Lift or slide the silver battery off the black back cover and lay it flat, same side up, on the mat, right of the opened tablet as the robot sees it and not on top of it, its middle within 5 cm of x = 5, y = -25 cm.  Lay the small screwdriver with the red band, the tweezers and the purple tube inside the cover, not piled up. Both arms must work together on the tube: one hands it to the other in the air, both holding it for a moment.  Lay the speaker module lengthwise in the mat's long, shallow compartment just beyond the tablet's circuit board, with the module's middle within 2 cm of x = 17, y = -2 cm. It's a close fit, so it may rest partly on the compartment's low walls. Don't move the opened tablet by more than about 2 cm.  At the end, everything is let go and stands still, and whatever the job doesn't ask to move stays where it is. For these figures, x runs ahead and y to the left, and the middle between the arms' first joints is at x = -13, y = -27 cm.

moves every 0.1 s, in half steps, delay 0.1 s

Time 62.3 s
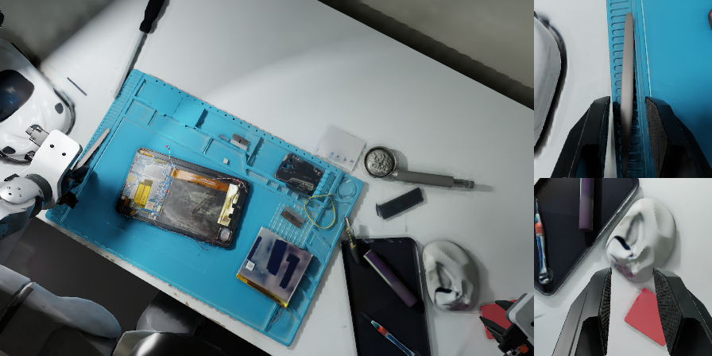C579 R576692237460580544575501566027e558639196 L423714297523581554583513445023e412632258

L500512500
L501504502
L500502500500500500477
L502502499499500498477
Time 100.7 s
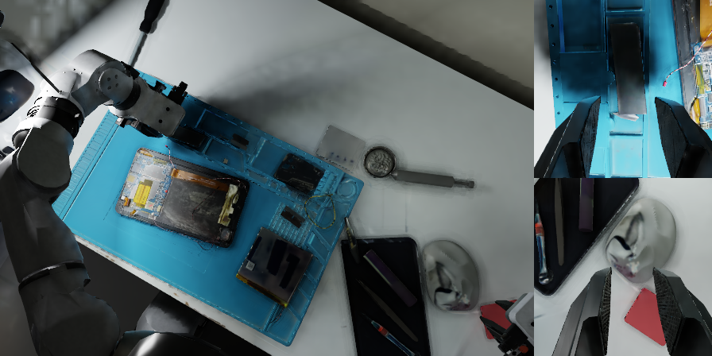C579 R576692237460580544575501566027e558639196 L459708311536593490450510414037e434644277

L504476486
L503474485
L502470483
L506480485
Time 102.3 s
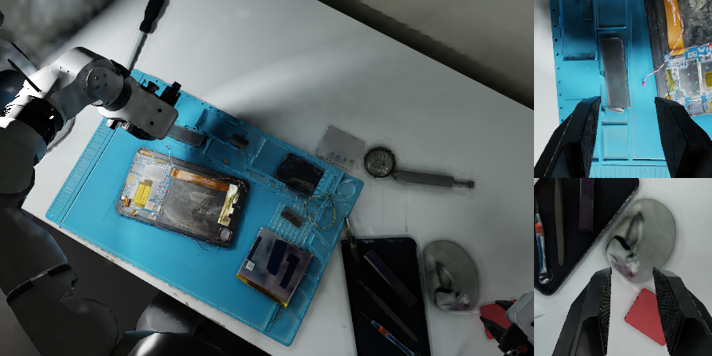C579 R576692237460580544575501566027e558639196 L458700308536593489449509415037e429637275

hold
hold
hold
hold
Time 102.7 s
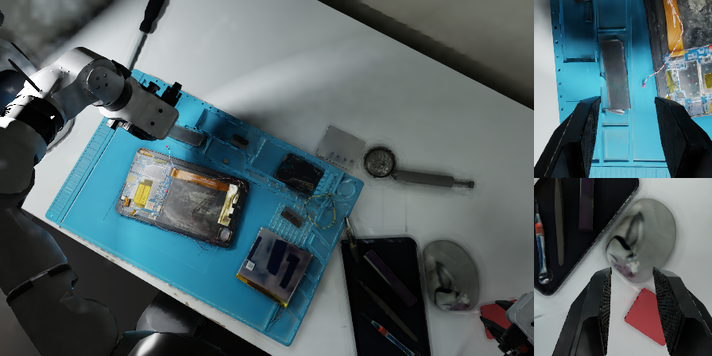C579 R576692237460580544575501566027e558639196 L459700308536593489449509415037e429637275

hold
hold
hold
hold
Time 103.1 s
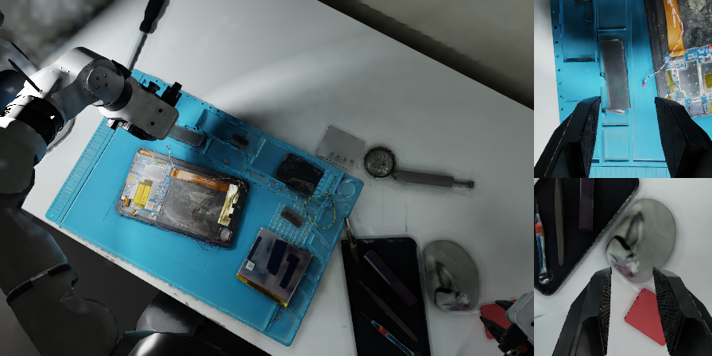C579 R576692237460580544575501566027e558639196 L459700308536593489449509415037e429637275

hold
hold
hold
hold
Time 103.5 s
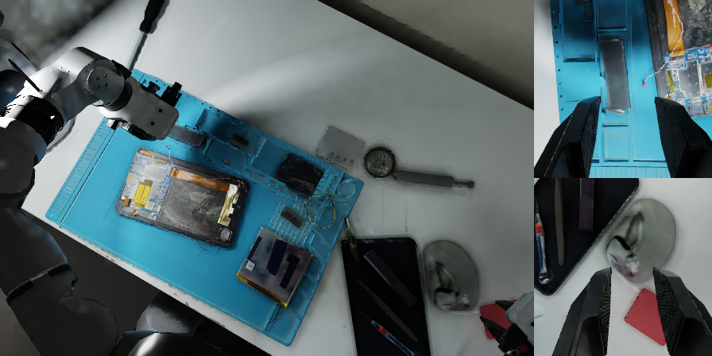C579 R576692237460580544575501566027e558639196 L459700308536593489449509415037e429637275

done
